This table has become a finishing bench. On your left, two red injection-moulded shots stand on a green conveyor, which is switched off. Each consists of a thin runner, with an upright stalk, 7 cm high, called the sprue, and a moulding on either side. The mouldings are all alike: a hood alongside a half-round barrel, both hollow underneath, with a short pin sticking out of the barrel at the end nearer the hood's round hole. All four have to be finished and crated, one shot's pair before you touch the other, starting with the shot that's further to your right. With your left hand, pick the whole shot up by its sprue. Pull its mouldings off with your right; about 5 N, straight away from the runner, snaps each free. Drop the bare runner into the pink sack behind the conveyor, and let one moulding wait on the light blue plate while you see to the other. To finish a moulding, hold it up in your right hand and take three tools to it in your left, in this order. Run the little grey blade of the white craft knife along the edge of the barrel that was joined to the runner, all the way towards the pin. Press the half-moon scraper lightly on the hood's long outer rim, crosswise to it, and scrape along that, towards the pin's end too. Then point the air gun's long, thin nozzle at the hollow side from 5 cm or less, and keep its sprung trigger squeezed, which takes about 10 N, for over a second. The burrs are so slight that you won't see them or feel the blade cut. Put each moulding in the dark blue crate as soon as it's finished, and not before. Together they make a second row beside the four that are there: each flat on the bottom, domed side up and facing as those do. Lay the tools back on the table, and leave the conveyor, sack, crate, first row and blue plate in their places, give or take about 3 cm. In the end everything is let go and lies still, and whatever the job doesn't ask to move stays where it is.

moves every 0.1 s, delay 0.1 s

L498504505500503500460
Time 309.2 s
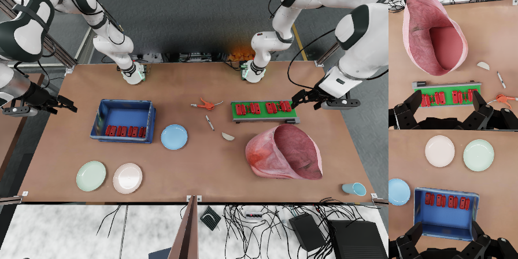C570 R351645323504600500400504492090e359595440 L614639322502600495400502505090e622594441

L497509510500506500460
L493522525500515500460
L489532540500522500467
L485544558500530500482
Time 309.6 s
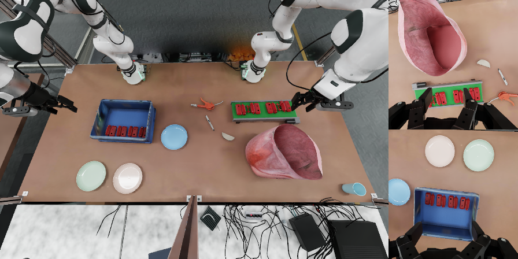C570 R351645323504600500400504492090e359595440 L613644324502600497401502513054e622594444

L482551571500535500491
L481558578499537501500
L482562580499538502500
L483565578499539502500
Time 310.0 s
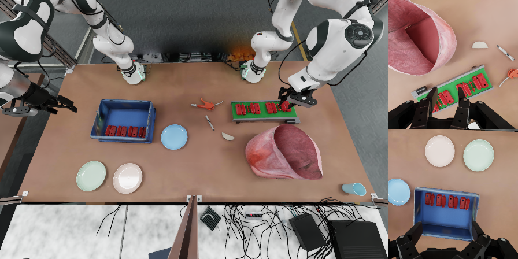C570 R351645323504600500400504492090e359595440 L606662342502600499414502550040e622591461

L484567575499539502500
L485569569499539502500
L486570565499539502500
L487572558499539502500
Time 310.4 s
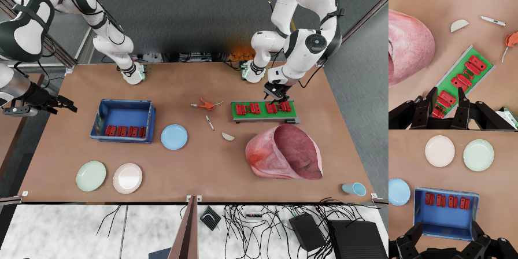C570 R351645323504600500400504492090e359595440 L601684362502600501441501581040e624591476

L488574553499539503500
L491571543499537503500
L493567535499534503500
L496551524499527502500
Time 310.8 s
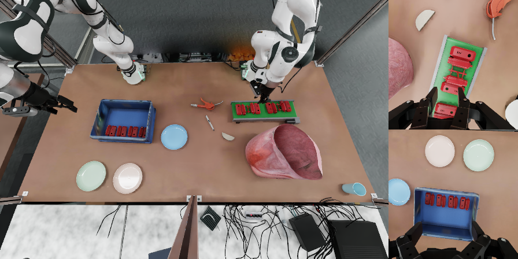C570 R351645323504600500400504492090e359595440 L598708375501600502476499597040e627591481

L498537515499520502500
L499519506499513501500
L499508500499507501500
L500503497499504500500
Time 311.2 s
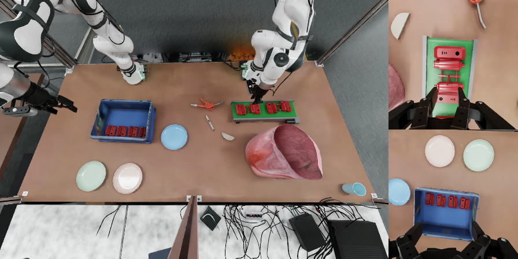C570 R351645323504600500400504492090e359595440 L597716380500600501490499600040e628591480

L500501496499503500500
L500501496
L500501496
L500501497
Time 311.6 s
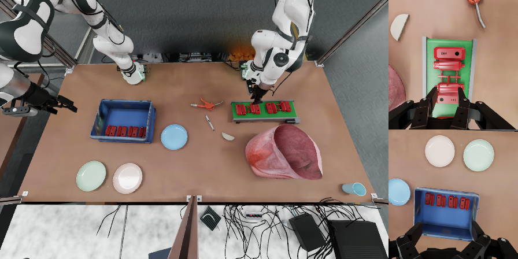C570 R351645323504600500400504492090e359595440 L597716379499600501493499600040e628591480

L501502498
L501501498
hold
hold
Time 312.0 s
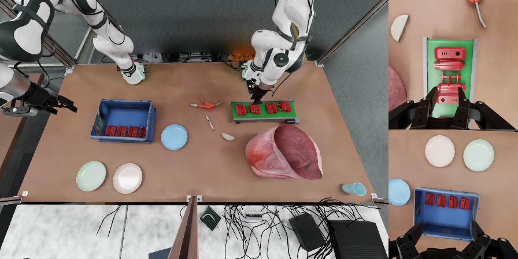C570 R351645323504600500400504492090e359595440 L597717379500600500494500600040e628591479

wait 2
L500502500
L500505500
L500513500
L500521500
L501529501
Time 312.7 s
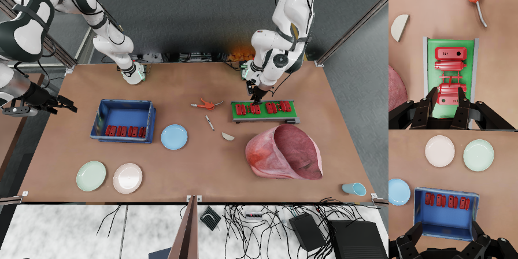C570 R351645323504600500400504492090e359595440 L597719378500600500494500600040e627591477

L501533502
L501530503
L501525503
L501516502
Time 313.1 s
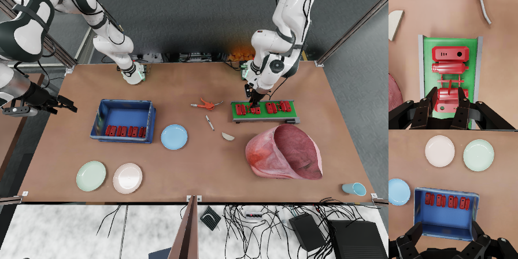C570 R351645323504600500400504492090e359595440 L597728378500600500494500600040e625590471

L501508502
L501503502
L501500502
L501500502
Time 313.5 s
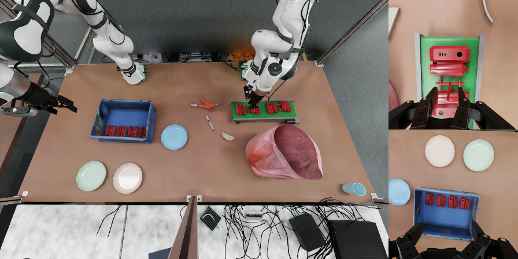C570 R351645323504600500400504492090e359595440 L597730378500600501494499600040e624590468

L501500502
L501500502
L501500502
L501499502
L501499502
hold
L500498501
L500498500
L500498500
L500498500
L500498501
L500498501
L500498501
L500498501
L500498501
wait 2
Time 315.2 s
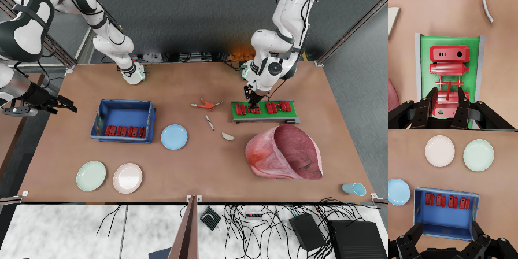C570 R351645323504600500400504492090e359595440 L597730379500600500494500600040e625590469

hold
hold
hold
hold
L500500500500500500460
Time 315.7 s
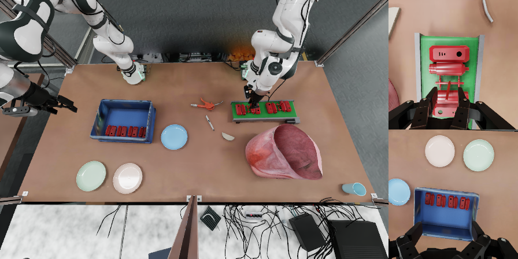C570 R351645323504600500400504492090e359595440 L597730379500600500494500600040e625590469

L500500500500500500460
L500500500500500500461
L500500500500500500476
L500500500500500500491
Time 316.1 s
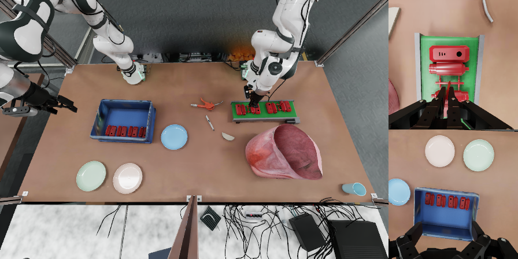C570 R351645323504600500400504492090e359595440 L597730379500600500494500600007e625590469

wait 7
R507502501501501500500 L500497500
R513504502 L500495500
R533510506504503500490 L498483500
R551515509507506500490 L495472499500502500496
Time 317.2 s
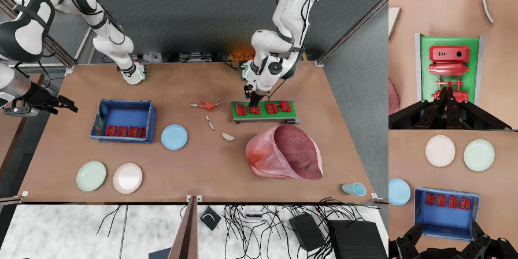C570 R352646323504600500400504492089e359595440 L597730379500600500494500600005e625590470

R570521513509508500491 L484455496500504500496
R581525516511509500500 L472442492500506500496
R585526517512510499500 L453438486500508500496
R585527518512510499500 L439439483501509501496
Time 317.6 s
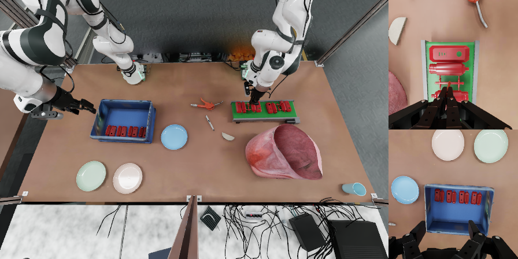C570 R373652326504600508400504498080e362595439 L594718378500600499497501600005e627591476

R585526517513510498500 L426449480502509501496
R584526517513510498500 L417458477503509501496
R585525516513511498500 L411469475504509502496
R586523514513511498500 L406478471506509502496
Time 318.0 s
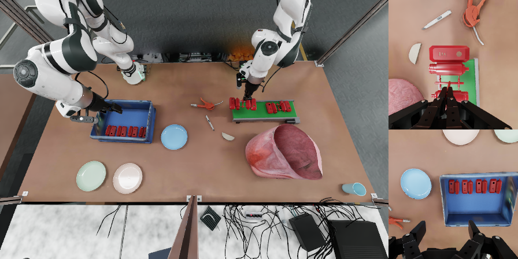C570 R399661331506598520400504508080e367597434 L575699374501600495507505600005e626591477

R586522513513511498500 L403487468507509501496
R587521511513510498500 L401491467507509501496
R587522511513510499500 L400494466507509501496
R587522510513510499500 L401495465507509500496
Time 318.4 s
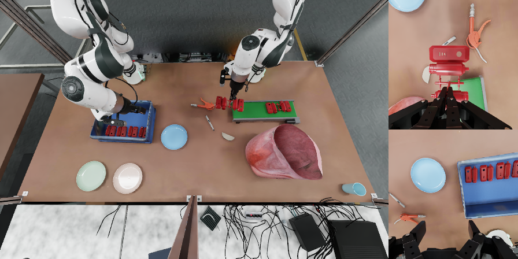C570 R425670336509595530402504518080e373602426 L550690368500600495517505598005e619591465

R588522510513510499500 L403496464506509500496
R588522509513510498500 L405497463505509499496
R588523508511509498500 L417501467505508499496
R588524507510507499500 L429505471505507499496
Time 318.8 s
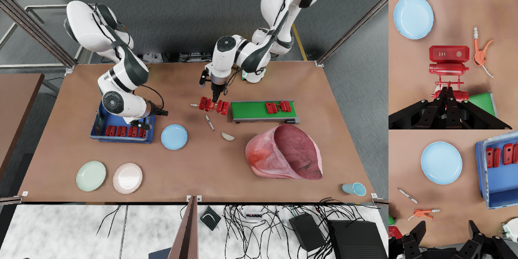C570 R454680341513591540404501528080e383612416 L521684360499600496527504596005e607595447

R587524506507505499500 L450509477505504499496
R587525506505504499500 L467511482504503499496
R575521504504503499500 L481512487504501500496
R563518502503503499500 L488512491503501500496
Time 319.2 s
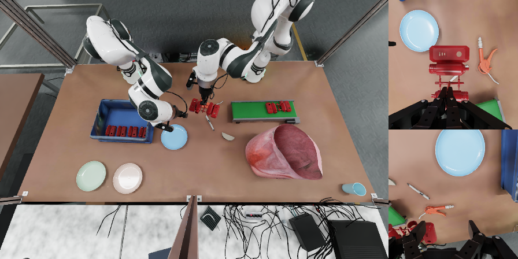C570 R479689344514589544405500530080e394625408 L510684356499600498531502595005e600599438

R541510498502502499500 L491512493503501499496
R524503496502502499500 L492512494503501499496
R510497495 L492512494503501499496
R503494496 L491512494
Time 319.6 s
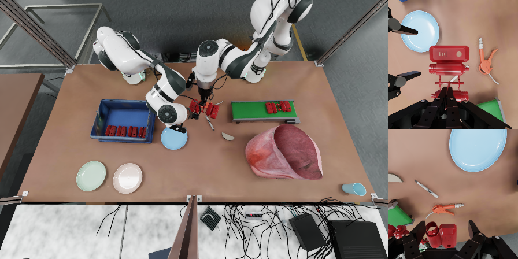C570 R489694345515588545405500531080e402635405 L510684355500600498530502595005e599600437

R502493499 L492511495
R501494501 L495508497
R501495502 L498503499
R501496502
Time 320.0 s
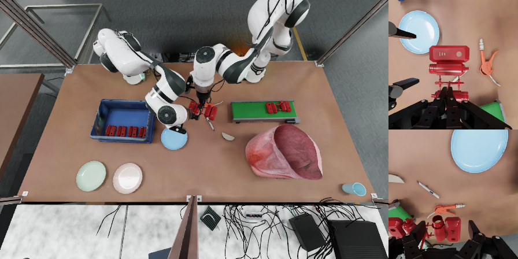C570 R490693344515588545405501531080e402638404 L508687354500600501531499595005e597602434

R502497502 L502496502
R502498501 L502497502
L503498502
L503499502
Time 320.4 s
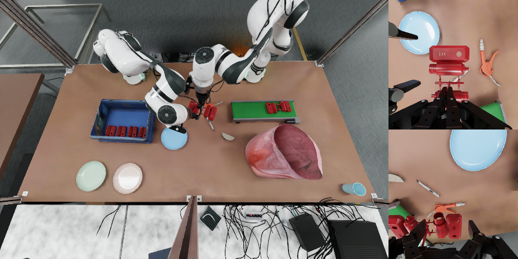C570 R490692344515588545405500532080e403638404 L507687354500600501531499595005e596603433

L503499502
L503499502
L503499502
L503499502
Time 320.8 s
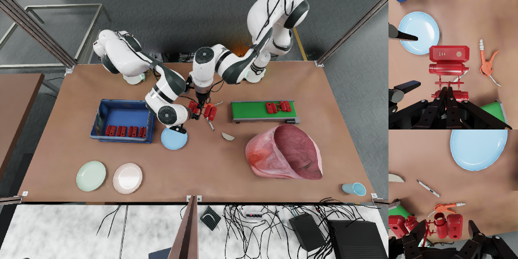C570 R490692344516588546405500532080e403639404 L507687354500600501531499595005e596603433

L503499502
L503500502
L503500502
L503501501
hold
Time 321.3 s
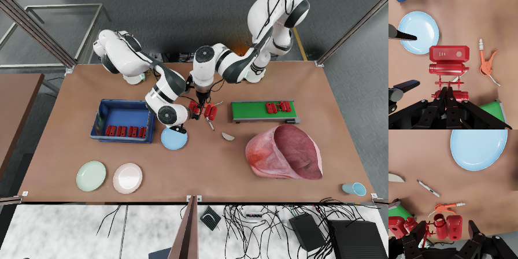C570 R490692344516588546405500532080e403639404 L508686354500600501532499595005e597602434

hold
hold
L499500498
L499500498
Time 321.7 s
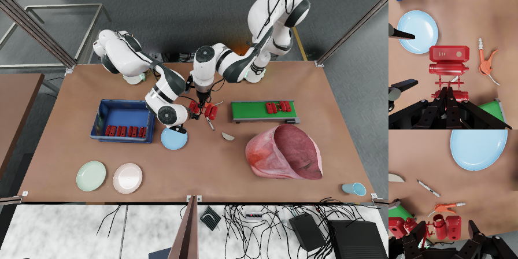C570 R490692344516588546405500532080e403639404 L509687354501600501531499595005e597602434

L498500498
L498500499
L498500499
L498500499
L498500499
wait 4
R500502501
R500503502
R502508506
R504513508
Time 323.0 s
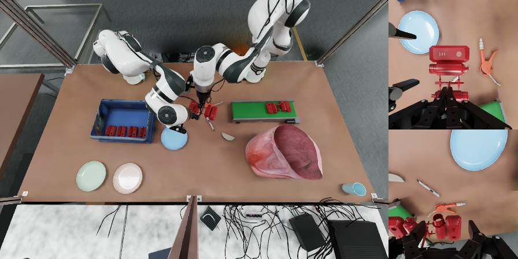C570 R490692344516587546405500532080e403639404 L508686354500600500531500595005e597602434

R506517511
R507520512
R506520512
R504519511498500498500
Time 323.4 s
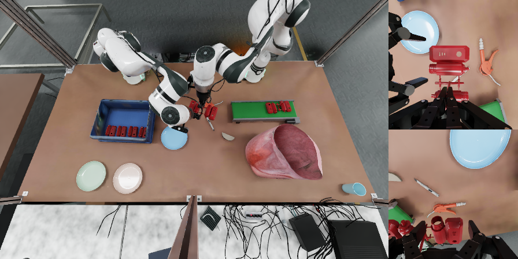C570 R492697347515587547405499532080e402636405 L508686354500600500531500595005e597602434

R502515508
R501511506
R500506503
R500504501
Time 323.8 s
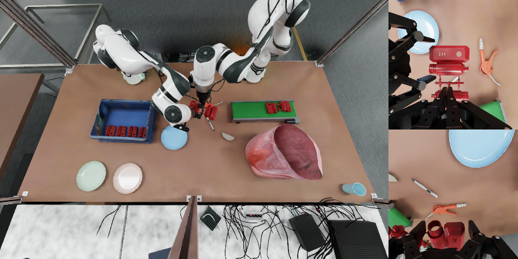C570 R493701351514588546406498533080e401632407 L508686354500600500531500595005e597602434

R501502499
R501502498499499497500
R501502497499499497500
R501502496499499497500
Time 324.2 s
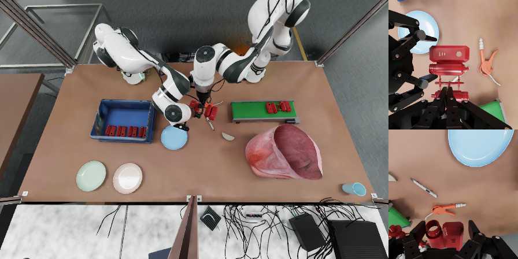C570 R493702351514588546405499532080e401631407 L508686354500600500531500595005e597602434

R501501497
hold
hold
R502498501
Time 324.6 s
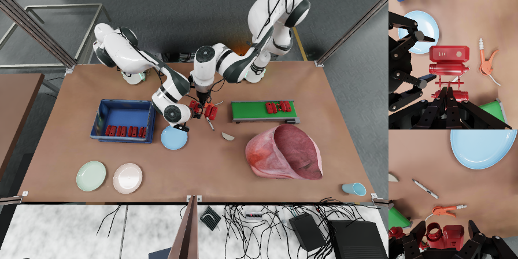C570 R492702350515588545405500531080e401631407 L508686354500600500531500595005e597602434

R502499501
hold
hold
hold
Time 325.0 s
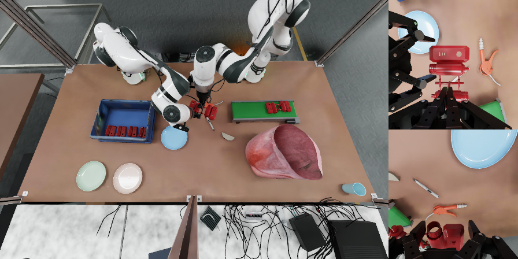C570 R493702350516588545405501532080e400630408 L508686354500600500531500595005e597602434

hold
hold
R501500500500500500460
R501500500500500500460
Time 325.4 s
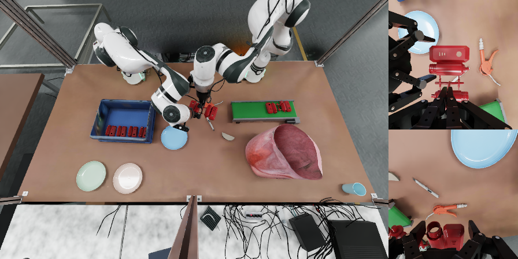C570 R493702350516588545405501532079e400630408 L508686354500600500531500595005e597602434

R501500500500500500460
R500501500500500501460
R500501500500500501460
R500500500500500501460
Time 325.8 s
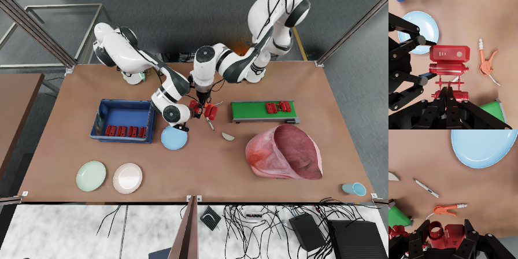C570 R493702350516588545405501532066e400630408 L508687354500600500531499595004e597602434

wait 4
R500500500
R499500501
R497500501
R495500502
R492500503
R489500504
R485500506
R481500507
R471502508500499500490
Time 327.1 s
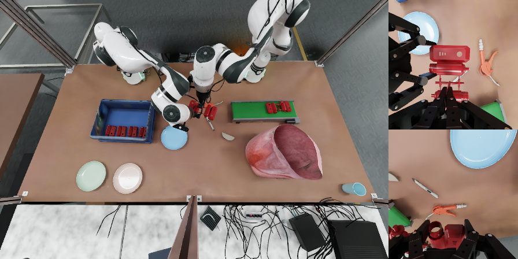C570 R492702350516588545405501532066e400629408 L508687354500600501532500595004e597602434

R462505509500498499490 L503500498
R448515501499495498490 L504500498
R438524493498492498490 L505500499
R439537477497490496490 L503500501500498499496
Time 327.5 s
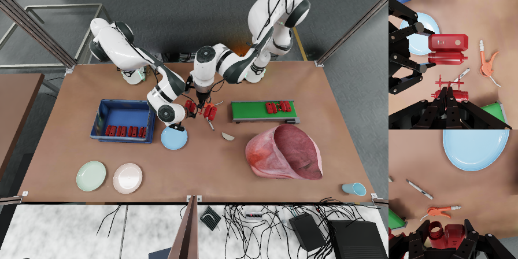C570 R484704350514588545404501529066e396625409 L508687354499600500531500595004e597602434

R444547466496487496490 L501500502500496499496
R453556455496486496490 L500500503500484499496
R461563446495484496490 L500500503500472499496
R471571441494484496490 L499500503500456499496
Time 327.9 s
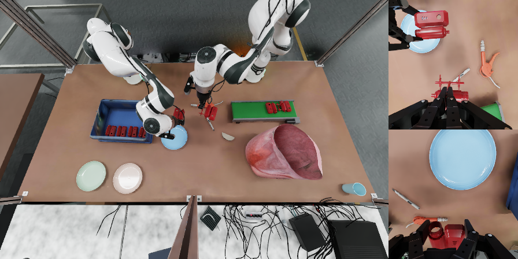C570 R465718340512588545401506516066e391628405 L508687353499600500520500598004e597602434

R478575437494484496490 L498499503500444499496
R484571442494485496490 L497499503500436500496
R488566449495486497490 L496498503500433500496
R492548463496490498490 L496499503501431501496
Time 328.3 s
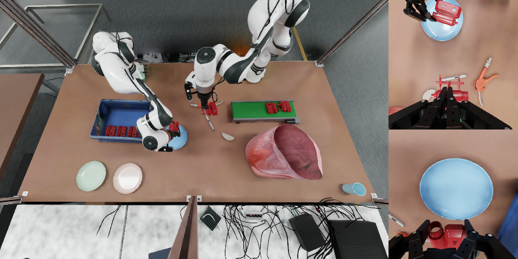C570 R459739325510590543401511501066e393644396 L509687353500600499460501592004e597602434

R494532474497493499490 L496499503501431501496
R495515482498495500490 L495499503501430501496
R495504488498496500490 L495499503501430501496
R496499492498497501490e501510498 L494499503502430501496
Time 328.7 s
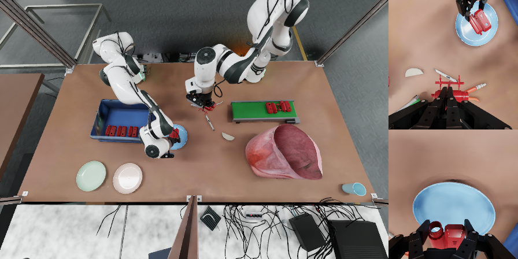C570 R459747320510590543401513497066e394656393 L510687352500600498409501542004e596602435

R495500494498497501490 L494500503502430501496
R495502496499497502490 L494500503501430501496
R494503497499497502490 L494500503501430501496
R496503497e499504499 L493500503501430501496
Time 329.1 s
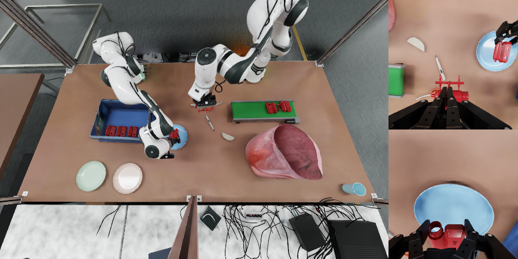C570 R458746319509590542401512496066e394657392 L510686352501600499402500479004e595602435

R498503498 L494500503501430501496
R499502499 L494500502501436501496
L494500502501442502496
L494499502501456502496
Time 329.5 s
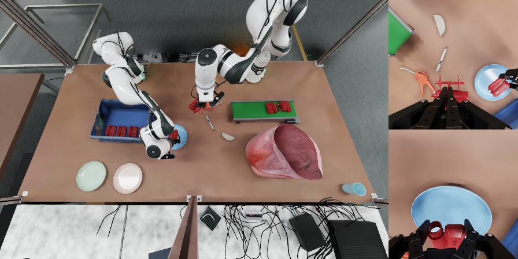C570 R458747318507591541401511494066e395659392 L510687353501600499444500417004e595602436

L494499502500469502496
L494499502500481502496
L494499502500489502496
L494499502500494502496
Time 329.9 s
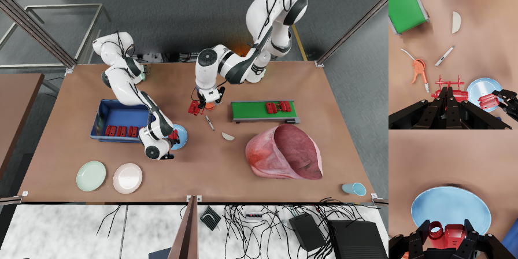C570 R457747318508591541401512494066e394659392 L510687353502600500465500407004e594602436

L494499502500496502496
L494499502500496502496
L494499502500496502496
L494499502
